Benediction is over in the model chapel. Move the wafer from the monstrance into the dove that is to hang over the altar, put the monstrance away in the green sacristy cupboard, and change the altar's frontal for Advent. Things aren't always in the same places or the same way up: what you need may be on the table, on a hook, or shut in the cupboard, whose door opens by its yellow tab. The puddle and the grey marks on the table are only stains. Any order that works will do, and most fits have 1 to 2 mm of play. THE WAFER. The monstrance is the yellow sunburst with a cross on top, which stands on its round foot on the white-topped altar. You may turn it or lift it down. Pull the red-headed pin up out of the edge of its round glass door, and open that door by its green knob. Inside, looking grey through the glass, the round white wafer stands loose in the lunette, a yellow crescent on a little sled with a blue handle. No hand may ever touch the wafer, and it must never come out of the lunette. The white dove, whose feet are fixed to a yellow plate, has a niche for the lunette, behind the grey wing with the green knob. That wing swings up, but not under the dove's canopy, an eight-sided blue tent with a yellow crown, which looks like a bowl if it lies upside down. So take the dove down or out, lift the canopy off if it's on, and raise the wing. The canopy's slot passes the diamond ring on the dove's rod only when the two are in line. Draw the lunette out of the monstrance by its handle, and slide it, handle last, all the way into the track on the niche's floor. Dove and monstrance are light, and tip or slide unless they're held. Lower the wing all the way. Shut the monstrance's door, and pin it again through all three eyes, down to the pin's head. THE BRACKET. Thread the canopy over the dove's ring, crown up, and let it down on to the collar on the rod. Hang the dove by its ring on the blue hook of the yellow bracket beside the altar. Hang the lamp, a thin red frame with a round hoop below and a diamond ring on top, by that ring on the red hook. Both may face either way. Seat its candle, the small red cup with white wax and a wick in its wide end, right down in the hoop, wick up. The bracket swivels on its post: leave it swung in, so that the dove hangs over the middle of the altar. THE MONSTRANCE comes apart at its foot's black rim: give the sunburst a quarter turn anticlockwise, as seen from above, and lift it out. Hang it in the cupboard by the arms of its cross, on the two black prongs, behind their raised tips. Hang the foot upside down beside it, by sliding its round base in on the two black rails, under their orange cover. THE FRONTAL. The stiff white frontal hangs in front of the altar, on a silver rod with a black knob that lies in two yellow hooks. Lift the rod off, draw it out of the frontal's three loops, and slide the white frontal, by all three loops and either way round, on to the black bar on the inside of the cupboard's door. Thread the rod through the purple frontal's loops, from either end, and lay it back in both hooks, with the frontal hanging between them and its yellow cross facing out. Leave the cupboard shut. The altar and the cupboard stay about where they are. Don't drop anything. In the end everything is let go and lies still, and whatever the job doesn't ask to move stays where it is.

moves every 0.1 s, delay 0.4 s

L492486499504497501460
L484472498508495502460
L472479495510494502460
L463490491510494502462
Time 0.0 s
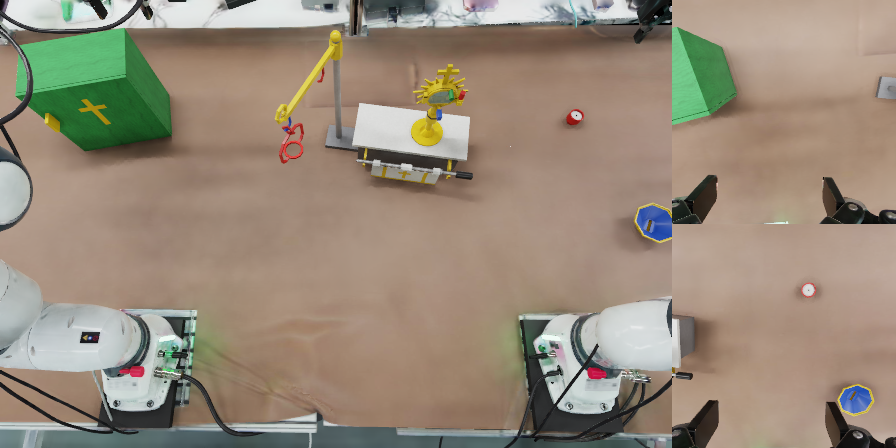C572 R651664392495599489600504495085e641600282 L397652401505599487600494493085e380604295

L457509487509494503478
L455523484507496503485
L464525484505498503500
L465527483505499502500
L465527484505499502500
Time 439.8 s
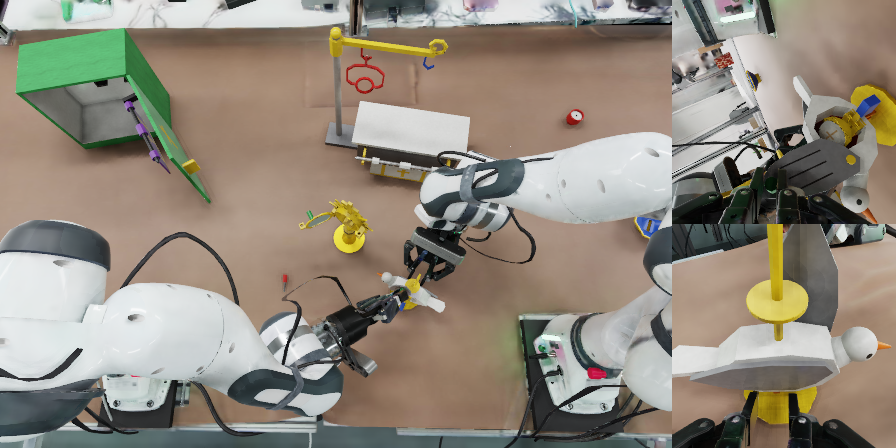C572 R543756294466571438412500548026e606608285 L533729284582527550457587525012e421609257

L515509493511500521490
L516510494511500521490
L517510494511500521490
L517511494510500521490
L517511495510500522490
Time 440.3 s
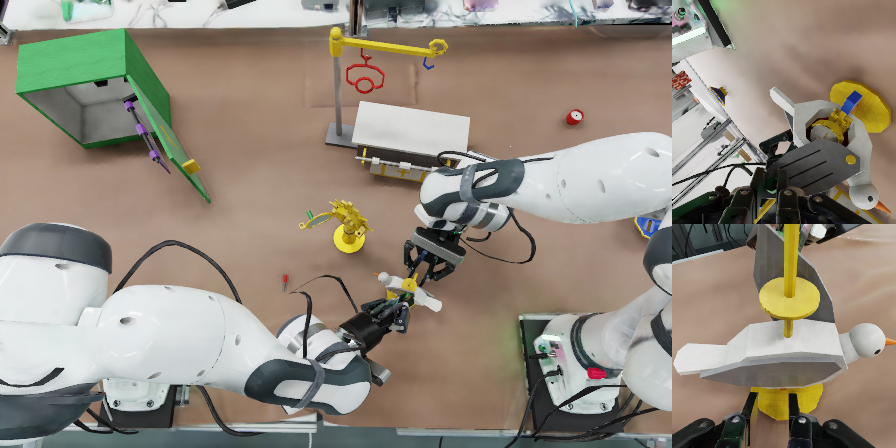C572 R543756294466571438412500548026e606608285 L536732282573541555435568535012e422609256

L517512495510501522490
L516513495510501521490
L516513495510501521490
L515513495511500521490
L514514495511500521490
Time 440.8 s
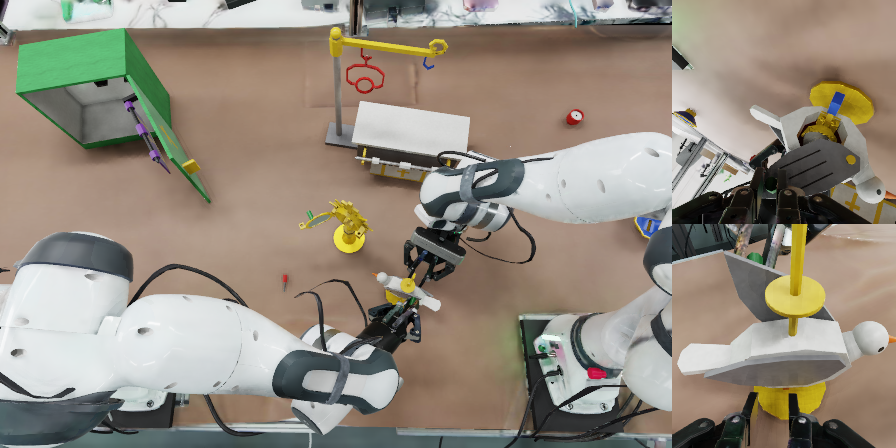C572 R543756294466571438412500548026e606608285 L539735280560550562420543541012e426612254

L513514495512500521490
L513514496512500521490
L512514497511500521490
L511515498511499521490
L511515498511499521490
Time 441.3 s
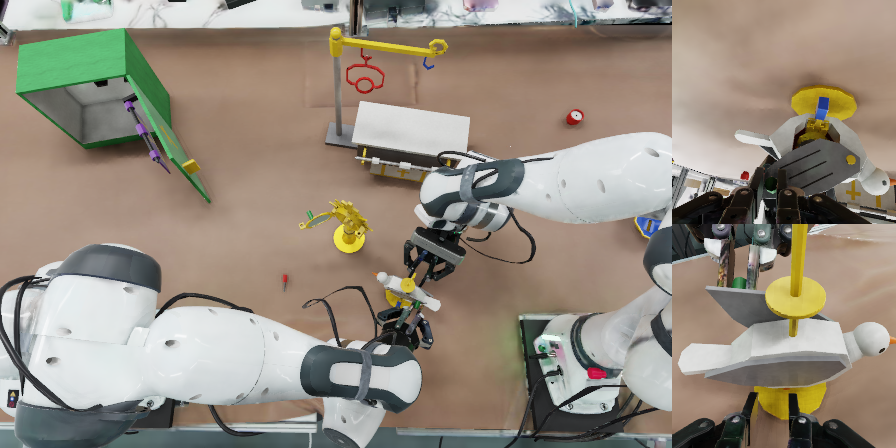C572 R543756294466571438412500548026e606608285 L542740279546556569413515546012e432618252

L510515499511499521490
L509514498510499520490
L509510498508499515490
L508506498504499510514
L507502498502499505500
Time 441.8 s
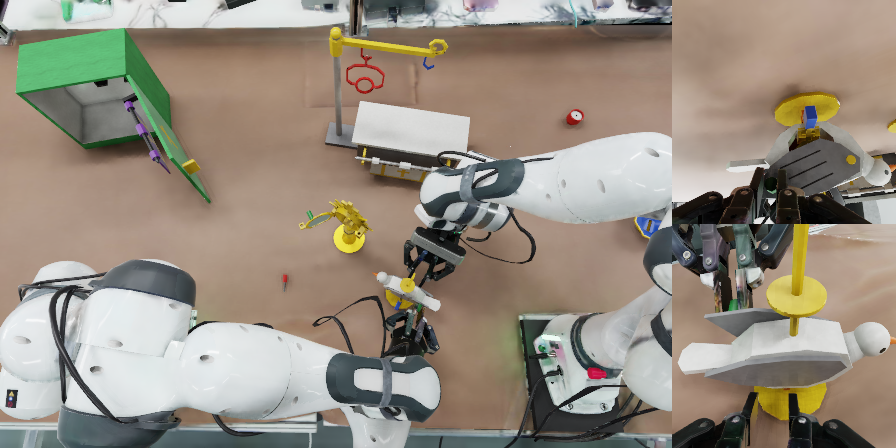C572 R543756294466571438412500548026e606608285 L543746278532556577412486546012e439625250

L506500498500499503500
L505497497499499502495
L505495497499499502489
L505494498499499502489
L504495498
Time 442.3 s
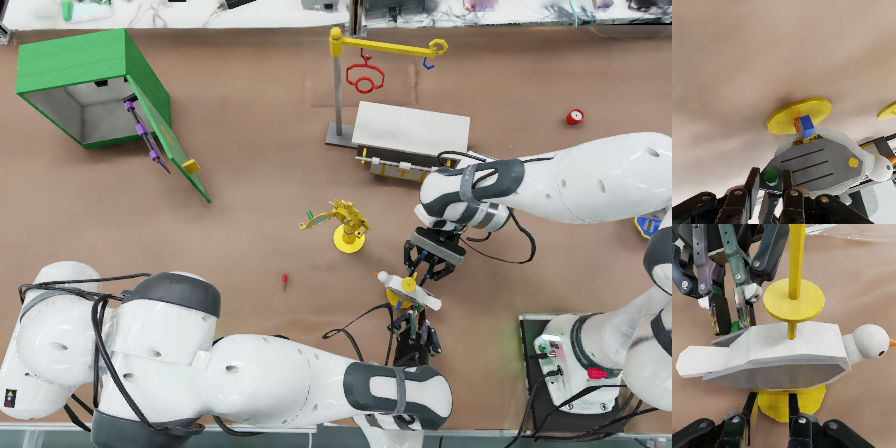C572 R543756294466571438412500548026e606608285 L544750278524553581415470544023e444632248

L504495498
L504495498
L504495498
L504495498
L504495498
L504496498
L502499498501499505500
L500503499503499507500
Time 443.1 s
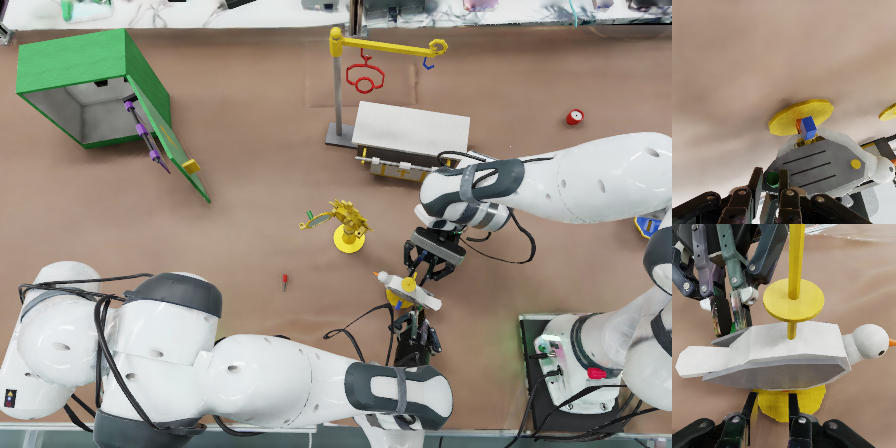C572 R543756294466571438412500548026e606608285 L545750278524553581415470544014e444633248

L499507500505500509500
L500510500505500510500
L500512500505500510500
L501511500506499510500
L501507499504499507500
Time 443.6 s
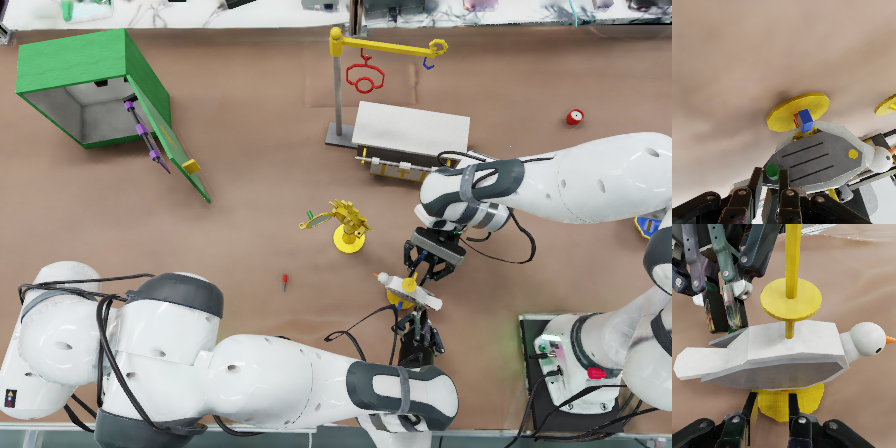C572 R543756294466571438412500548026e606608285 L545749278521553582417466544014e445634248

L502504498503500504500
L502502497
L502501497
L501501497
L501501497
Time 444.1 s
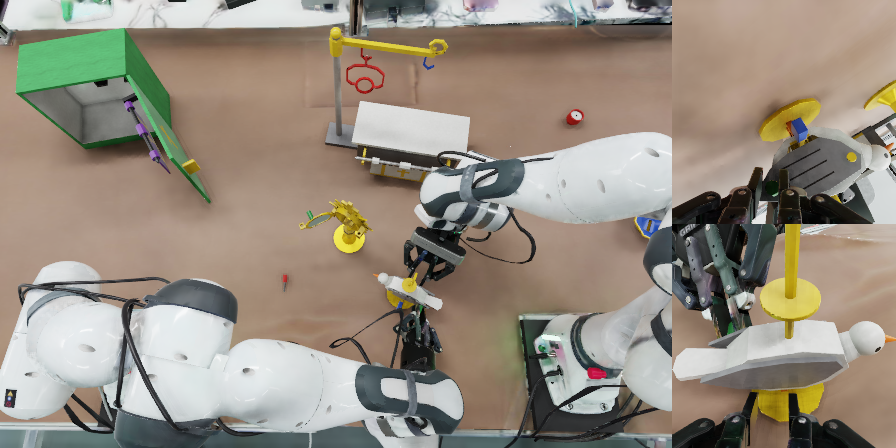C572 R543756294466571438412500548026e606608285 L545752279515550585421454541014e448639247

L501501497
L501501497
L501501497
L501500497
L501501497
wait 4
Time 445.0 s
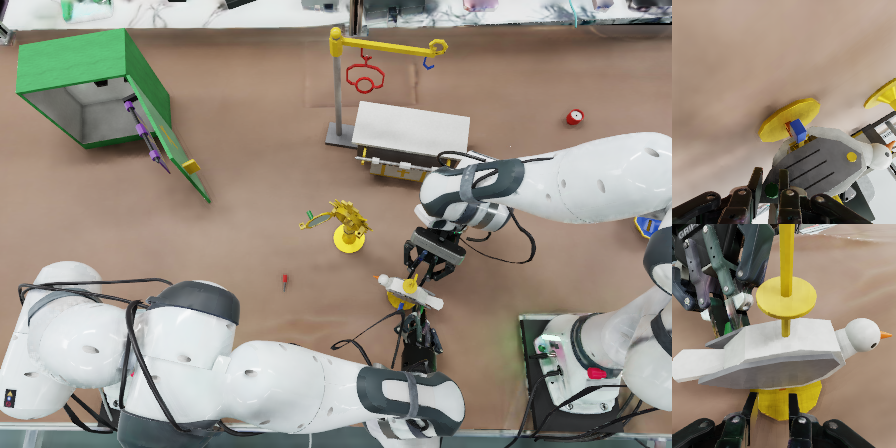C572 R543756294466571438412500548026e606608285 L545752278515550585422453541014e448640247

L500500500500500500513
L500500500500500500513
L500500500500500500513
hold
hold
L500498502
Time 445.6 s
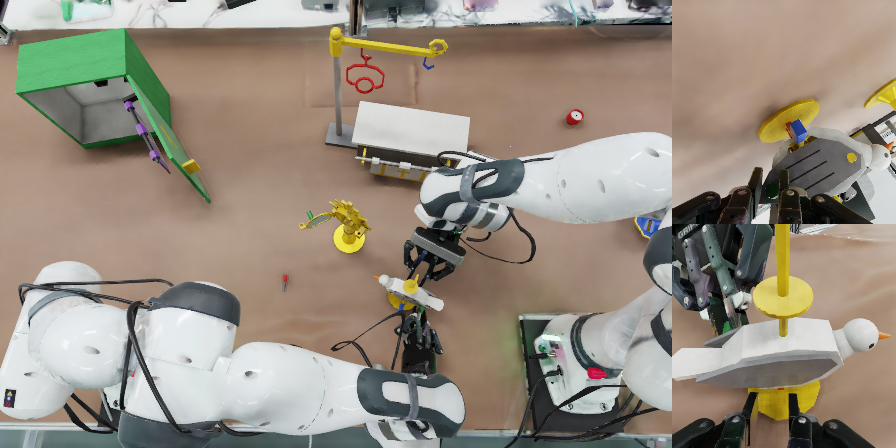C572 R543756294466571438412500548026e606608285 L545752278515550586422453541021e448640246

L500499502
L500499502
L499499502
L499499502
L499499502
L499497499
L498496496
L497493491
L496490487
L496488485
L496487485
L496487488
L495488490
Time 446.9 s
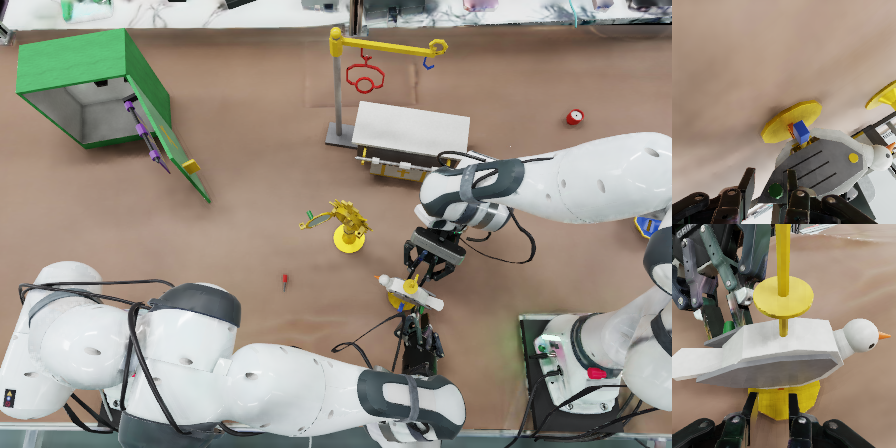C572 R543756294466571438412500548026e606608285 L545752276515550585422453541028e448640246

L495488492
L495488492
L495489492
L495490494
L496491496
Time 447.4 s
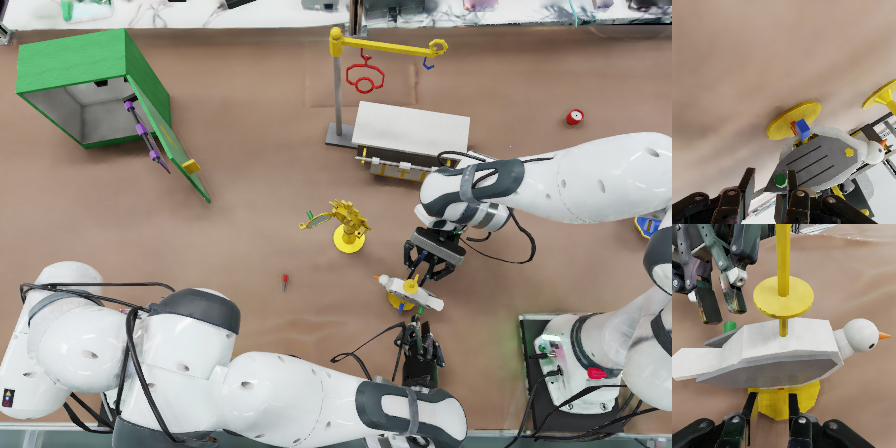C572 R543756294466571438412500548026e606608285 L545750272515550585422453541028e448640244

L496492499
L496493500
L496493500
L496493500
L496493500
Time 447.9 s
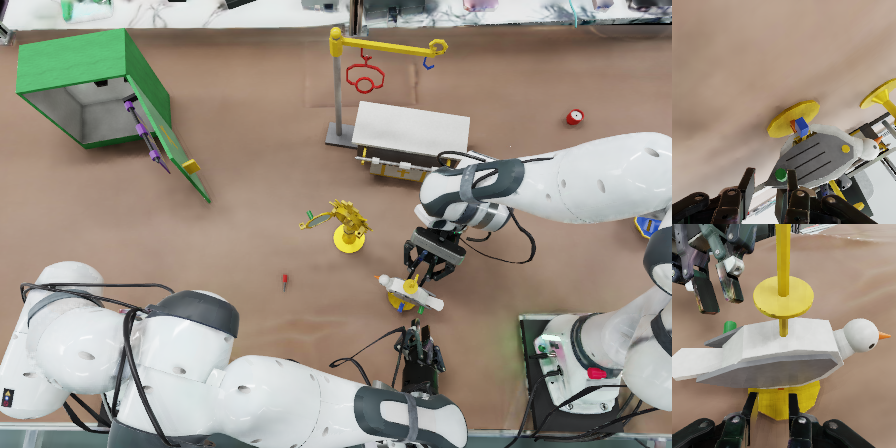C572 R543756294466571438412500548026e606608285 L545749269515550585422453541028e447639243

L496494500
L496496500
L496498500
L495500500
L496501501
L497501501
L497501501
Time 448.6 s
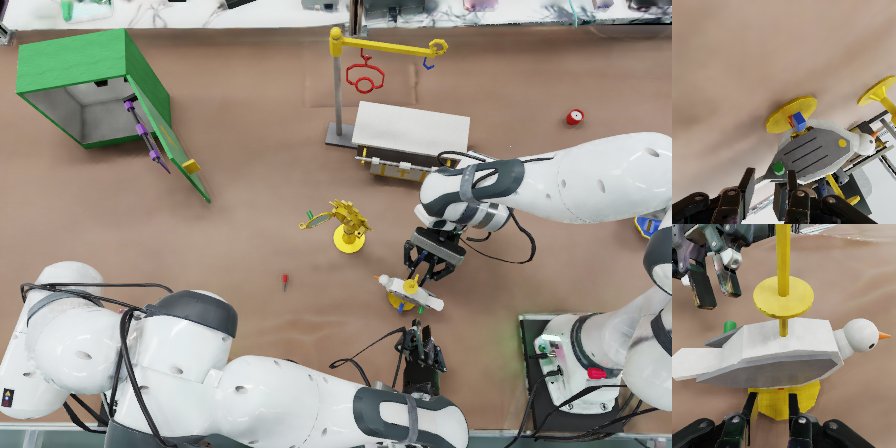C572 R543756294466571438412500548026e606608285 L545747269515550586422453541028e447638243

L498501501
L498501501
L498501501
L498501501
L498501501
L498501501
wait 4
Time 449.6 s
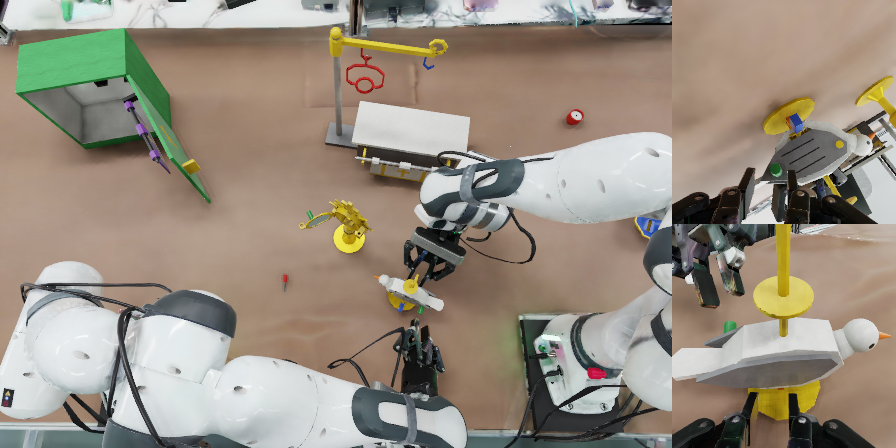C572 R543756294466571438412500548026e606608285 L544747269514550586422452541028e447638243

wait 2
R504493506
R507486512
R509479517
R508474519
R504472522497502502506
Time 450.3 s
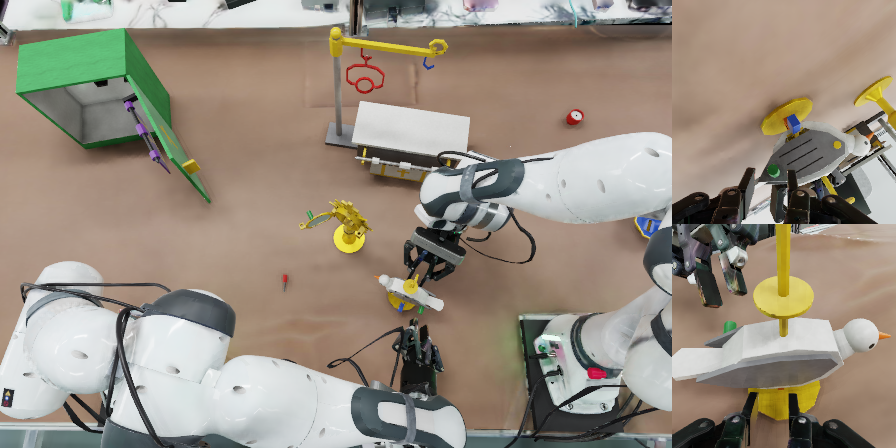C572 R543757294466571438412500548026e607607285 L543747269514549586422452541028e446637243

R501472525496502503506
R495473531495503504505
R489475536494504504500
R484476540493505505500
R481478542492505505500
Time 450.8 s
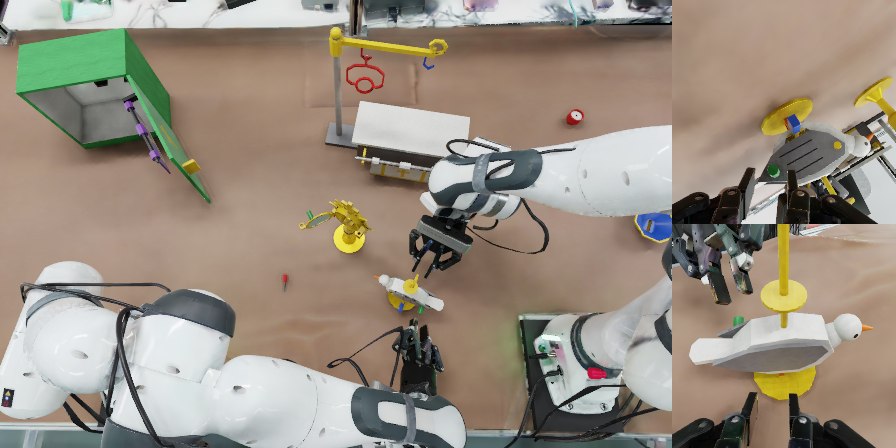C572 R546750300466571439412500548030e611605284 L543747269514550586422452540028e447637243

R480482543491504505500
R478487543491504504500
R476493541491504504500
R473497538491504505500
R467500534490505506500
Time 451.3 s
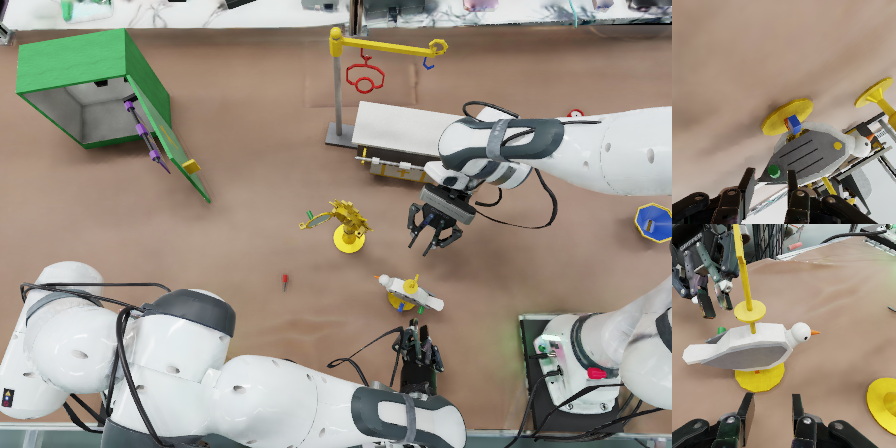C572 R542738312458566437416498553032e614605286 L543747269514550586422453541028e447637243

R462501533489506507500
R456503529489507508500
R452506525488507508500
R450509519488507509500e480533536
R450511514489507508500e481533534
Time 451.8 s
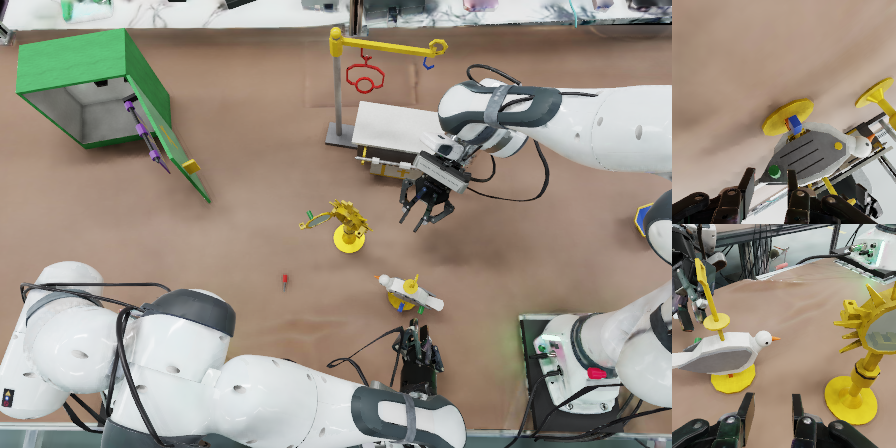C572 R536732324452558434419498558032e611609292 L543747269514550585422453541028e447637243

R461510511491505507500
R464509510491505507500
R467508509492505507500
R467507509492505507500
R474507508494504506500
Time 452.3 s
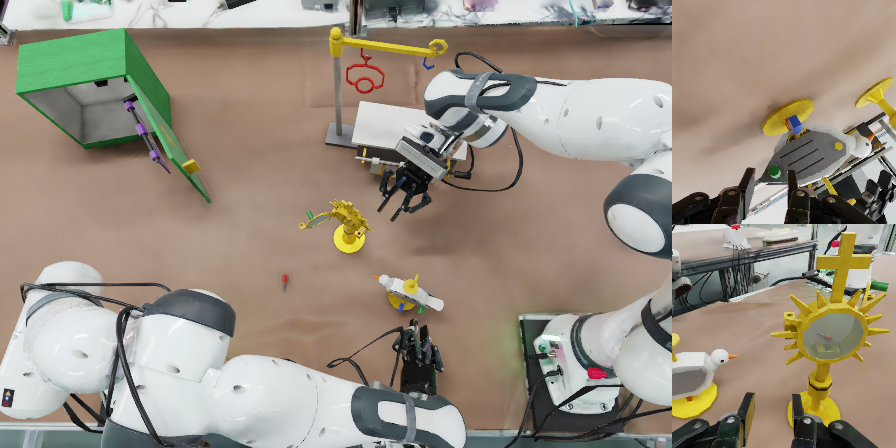C572 R522731330444548433423499564032e605615299 L543747269514550585422453541028e447637243

R476507506494503505500
R478507504495503505500
R479506503495503505500
R479507503495503505500
R479507503495503505500
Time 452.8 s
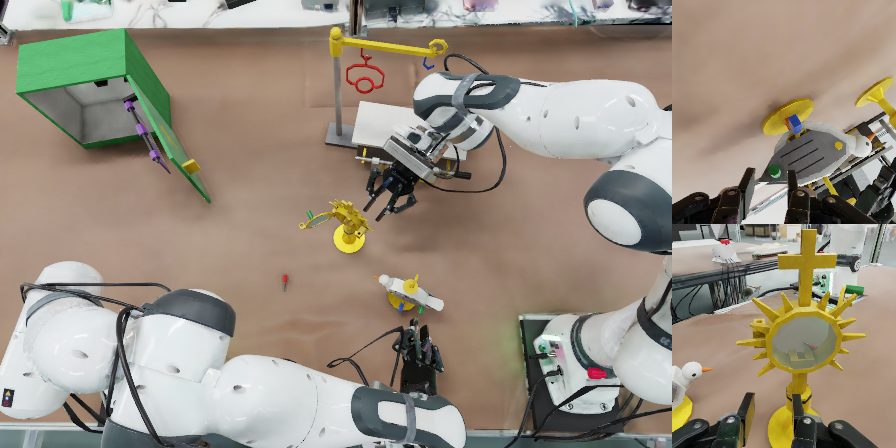C572 R515733331440543433425500567032e602620303 L544747269515550586422453541028e447637243

R479508504495503505500
R480508504496503504500
R483508505496503504500
R486507506496503504500
R487506506497503504500
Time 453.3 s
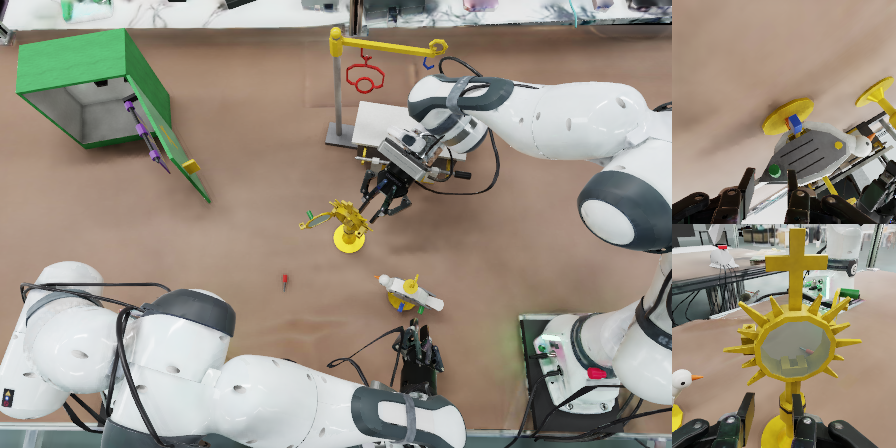C572 R511733330439540432426500567032e601621304 L544747269515550586422453541028e447637243

R488506506497503504500
R488506506497503504500
R488506506497503504500
R488506506497503503500
R489506506497503503500
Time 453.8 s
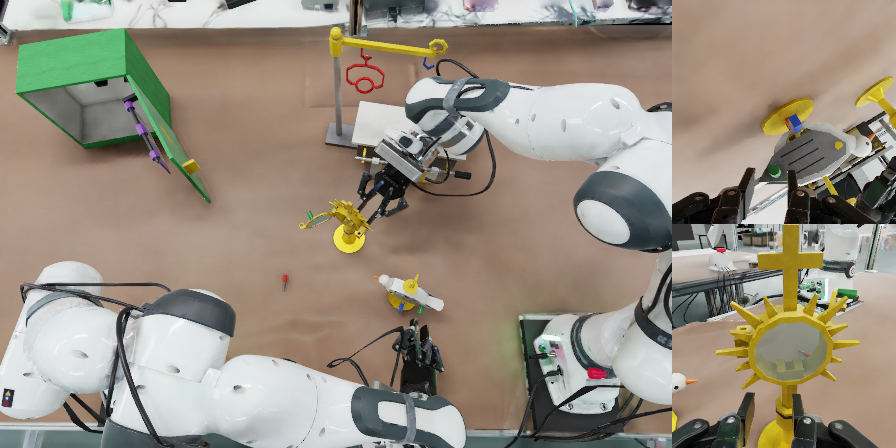C572 R509734329438539432426501568032e600622304 L544747269515550586422453541028e447637243

R489506506497503503500
R489506506497502504500
R489506506497502504500
R489506506497502504500
R489506506497502504500
R486508503497502504500
R484509499498502503500
R485510495498501503500
R486509493
R489506496
R490506497
R490506497
R490506497
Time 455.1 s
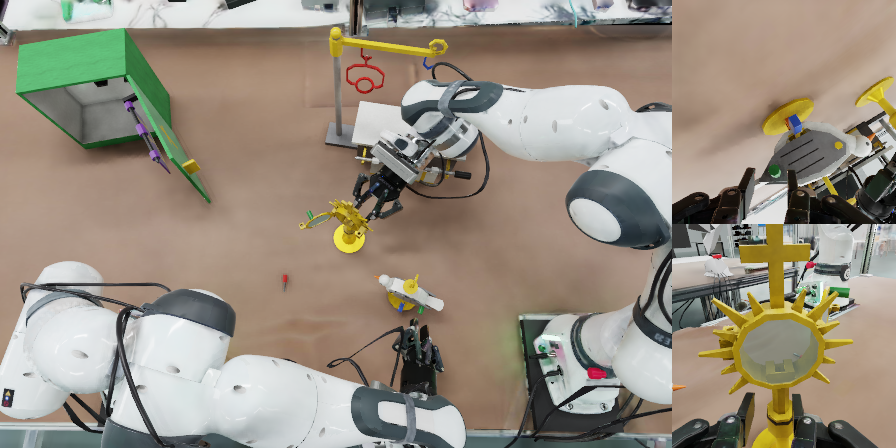C572 R506735329436536432427502569032e599624306 L544747269515550586422453541028e447637243

R489508496502501501500
R489509495503501501500
R488510495503501501500
R490509496503501501500
R493508498503501501500
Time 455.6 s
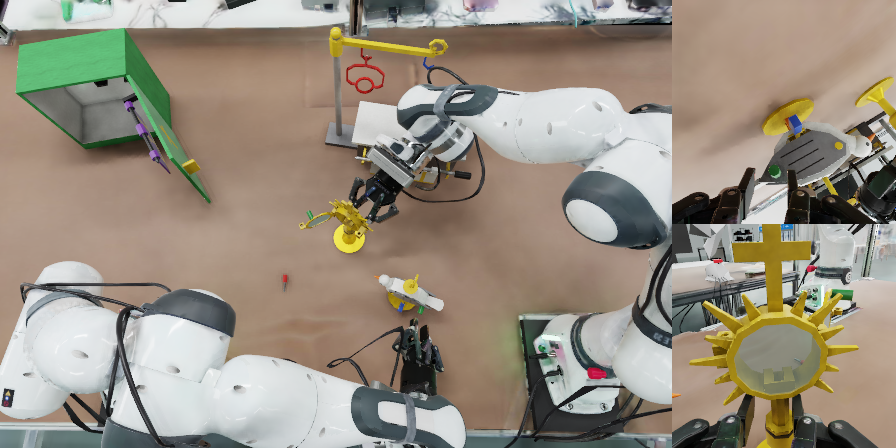C572 R504736326436534431427502569032e598625306 L544747269515550586422453541028e447637243

R495507500503501501500
R496507502502502501500
R496506502502502501500
R496506502
R497506501
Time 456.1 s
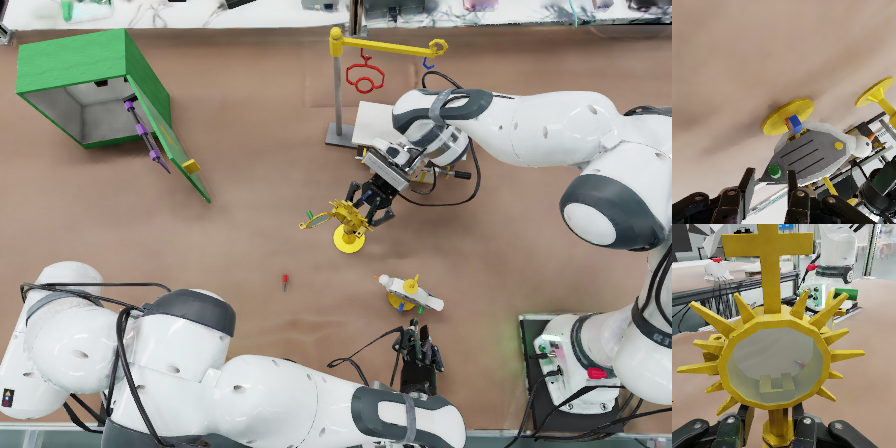C572 R502737324436535431427502568032e597626306 L544747269515550586422453541028e447637243

R497506501
R497506501
R497506501
R497506501
R498506500
R499505499
R500503499
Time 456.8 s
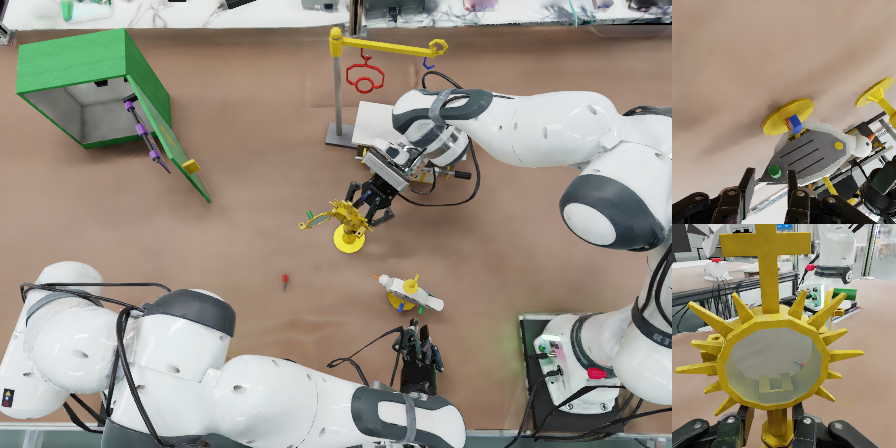C572 R501737324436535431428502569032e597626306 L544747269515550586422453541028e447637243

hold
hold
hold
R501498499
R501498499
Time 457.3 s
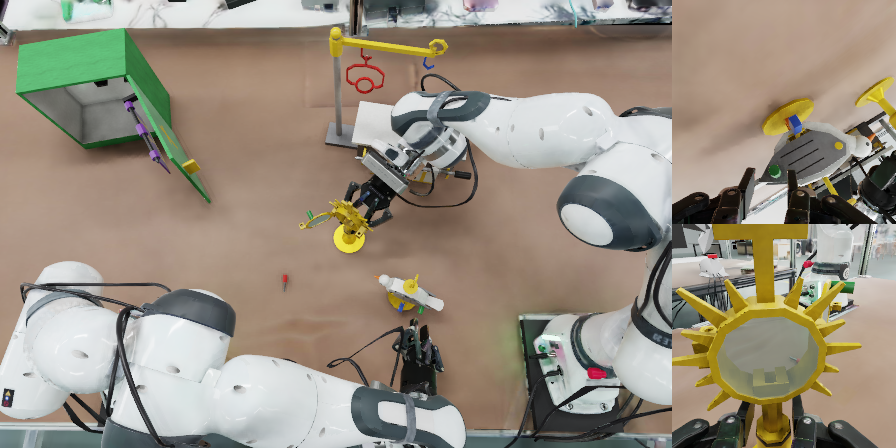C572 R500739325435535433428501570032e596626306 L544747269515550586422453541028e447637243

R501498499
R501498499
R501498499
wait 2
R501498499500500500468
R501498499500500500468
R500498500500500500471
R500498500500500500484
R500498500500500500484
R500498500500500500484
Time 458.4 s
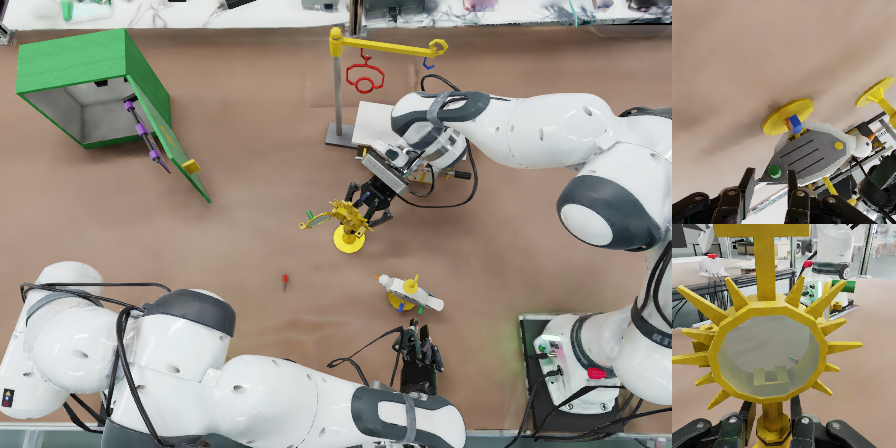C572 R501739325435535433428500570023e596626306 L544747269515550586422453541028e447637244

R500498500
R500498500
R500498500
R500498500
R500498500
R500498500
R500498500
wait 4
L500479499495495498500
L500457499489490496500
L498437499484486495500
L495423500481484495500
L491418501480484496500
L488420500481484497500
L484428501481485497500
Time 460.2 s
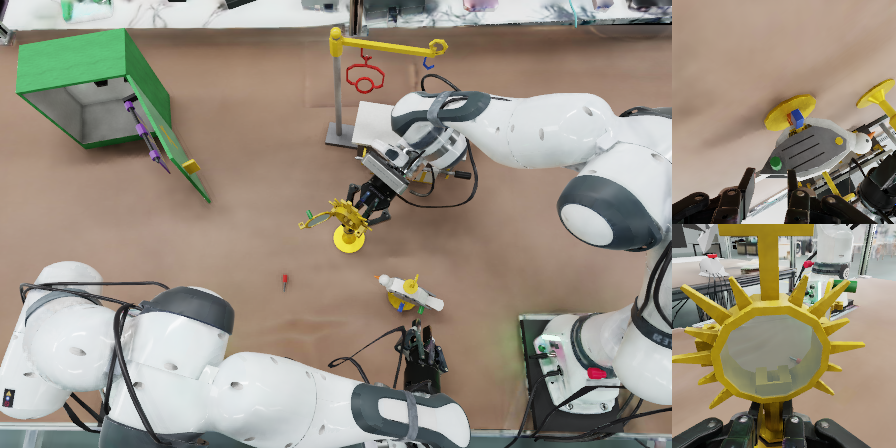C572 R501739325435535433428500570017e596626306 L545745269514552585420455540028e446637244

L483436501481485498500
L479447504481485498500
L476453507481485498500
L471461512480485498500
L467466516480486498500
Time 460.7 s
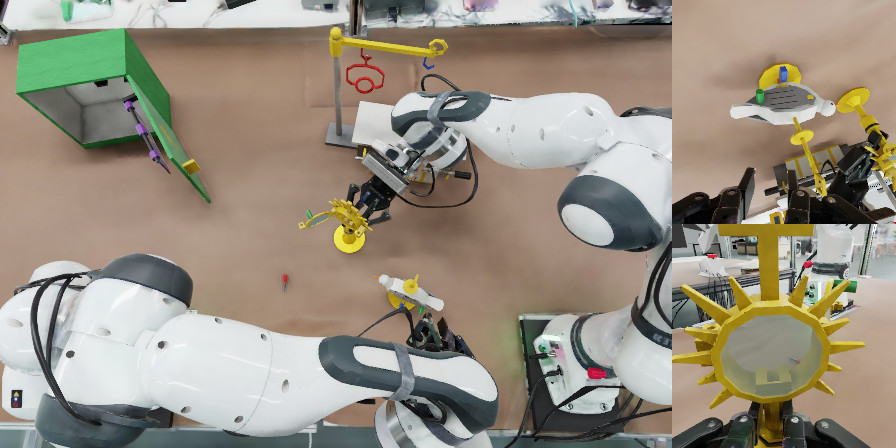C572 R501739325435535433428500570017e596626306 L546717270505569572409473531028e437622252

L461475521481486497500
L456482524481487497500
L462491517486491498500
L460497517487493498500
L458502517487493497500
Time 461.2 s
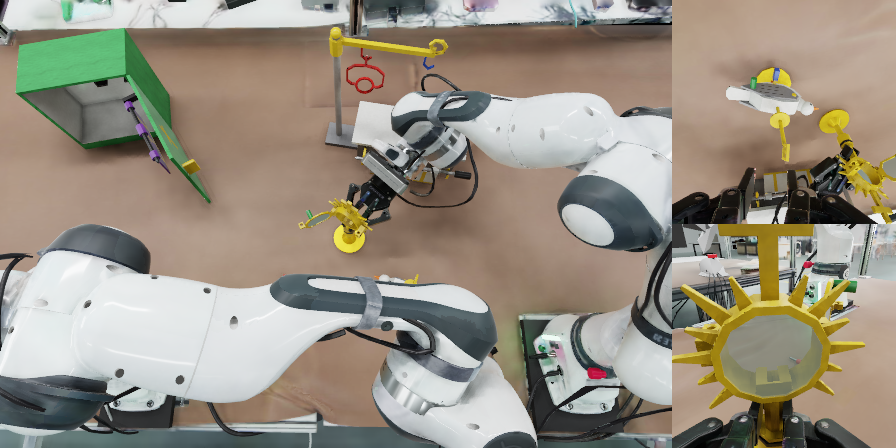C572 R501738325435535433428500570017e596626306 L540698275497585552402487515028e427613258

L459504515487493497500
L456504521487492497500
L454504525487492496500
L454504525487492496500
L453505526487492496500
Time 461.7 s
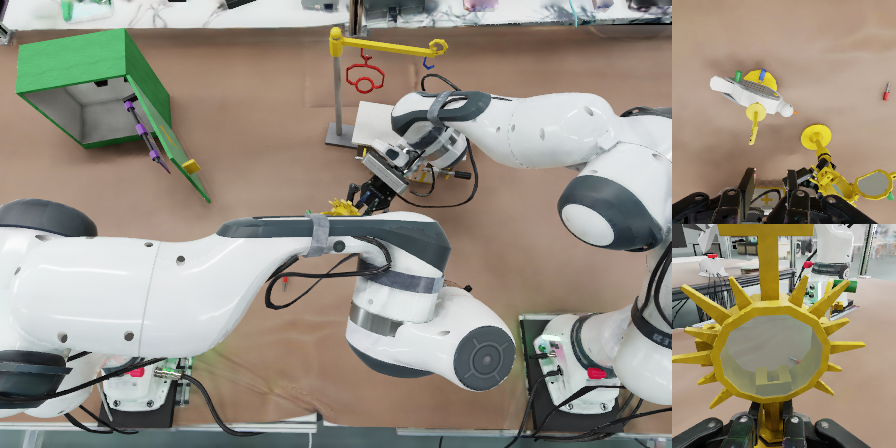C572 R501738325435535433428500570017e596626306 L530694285494593536400493503028e416606262

L452505526486491495500
L456505523487492495500
L456505523487492495500
L456505523487492495500
L461504519488493495500
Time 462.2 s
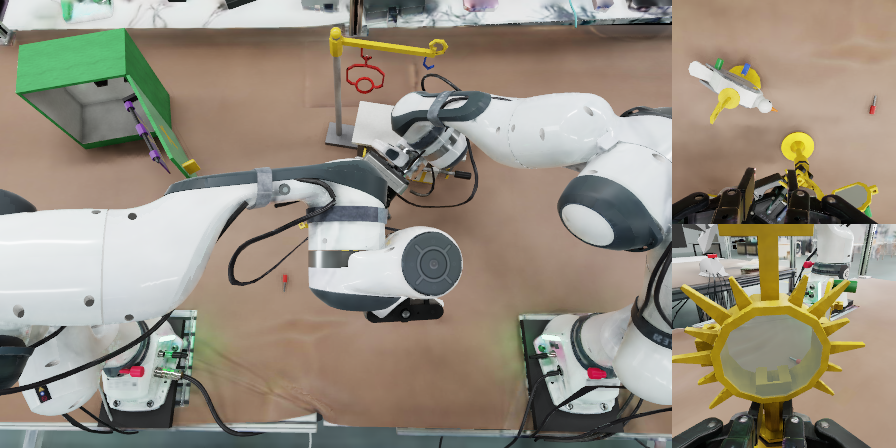C572 R501738325435535433428500570017e596626306 L518696297495597522400496492028e406601264

L461504520488492495500
L461504520488491494500
L467502515489493495500
L466502517489493494500
L465502519488492494500
